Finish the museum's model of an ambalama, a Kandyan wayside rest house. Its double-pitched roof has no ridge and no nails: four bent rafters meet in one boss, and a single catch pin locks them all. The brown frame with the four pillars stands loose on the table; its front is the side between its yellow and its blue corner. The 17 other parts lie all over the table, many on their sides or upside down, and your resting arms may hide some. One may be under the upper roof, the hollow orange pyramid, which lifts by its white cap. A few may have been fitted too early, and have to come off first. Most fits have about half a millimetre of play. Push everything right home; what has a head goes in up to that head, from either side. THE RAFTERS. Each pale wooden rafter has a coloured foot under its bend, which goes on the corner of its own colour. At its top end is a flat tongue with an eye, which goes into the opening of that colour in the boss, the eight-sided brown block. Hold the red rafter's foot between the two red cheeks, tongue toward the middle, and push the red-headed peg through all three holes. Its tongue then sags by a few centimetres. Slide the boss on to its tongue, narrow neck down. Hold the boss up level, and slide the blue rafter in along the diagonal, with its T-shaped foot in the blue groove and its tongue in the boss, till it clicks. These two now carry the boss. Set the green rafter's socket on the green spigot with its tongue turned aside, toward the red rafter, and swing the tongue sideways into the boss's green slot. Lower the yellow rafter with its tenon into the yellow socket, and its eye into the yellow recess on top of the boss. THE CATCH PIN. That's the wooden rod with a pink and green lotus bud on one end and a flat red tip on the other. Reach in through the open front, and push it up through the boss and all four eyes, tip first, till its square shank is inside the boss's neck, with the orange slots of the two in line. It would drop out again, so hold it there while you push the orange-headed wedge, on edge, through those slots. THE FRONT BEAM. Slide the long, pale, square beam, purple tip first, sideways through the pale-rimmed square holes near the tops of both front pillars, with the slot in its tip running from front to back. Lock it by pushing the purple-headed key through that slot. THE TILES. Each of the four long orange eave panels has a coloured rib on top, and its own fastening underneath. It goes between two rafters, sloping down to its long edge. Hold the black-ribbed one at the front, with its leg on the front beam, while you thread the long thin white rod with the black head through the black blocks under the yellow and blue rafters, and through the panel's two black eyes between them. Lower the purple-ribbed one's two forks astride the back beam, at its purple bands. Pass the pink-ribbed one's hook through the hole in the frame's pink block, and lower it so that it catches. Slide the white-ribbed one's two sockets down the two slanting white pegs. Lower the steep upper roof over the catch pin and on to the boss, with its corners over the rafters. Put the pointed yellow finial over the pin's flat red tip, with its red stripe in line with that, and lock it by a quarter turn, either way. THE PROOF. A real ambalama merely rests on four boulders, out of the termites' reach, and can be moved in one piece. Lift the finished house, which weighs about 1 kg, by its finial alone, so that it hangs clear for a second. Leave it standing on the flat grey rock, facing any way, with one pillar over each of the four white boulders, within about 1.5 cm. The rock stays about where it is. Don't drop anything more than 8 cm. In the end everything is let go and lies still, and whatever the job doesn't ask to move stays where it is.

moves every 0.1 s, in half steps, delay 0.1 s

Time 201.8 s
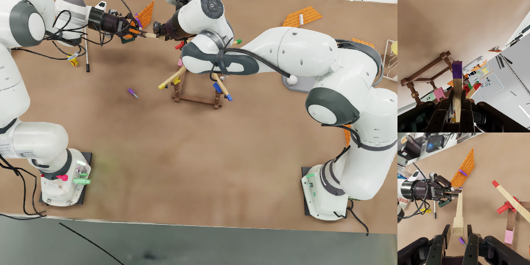C569 R468729433451580536586550505032e588652338 L448761460594531488527447580013e372657382

R491510508
R492506506500500503468
R495500504500500503468
R498498501500500500470
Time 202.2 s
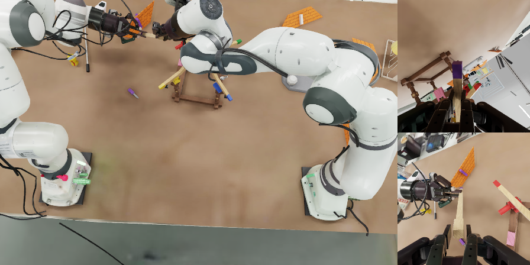C569 R467731434451579536586551505029e587653339 L448761460594531488527447580013e372657382

R499500498500500500481
R497500500500500500482
R497500500500500500482
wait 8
L500500500500500500514
L500500500500500500514
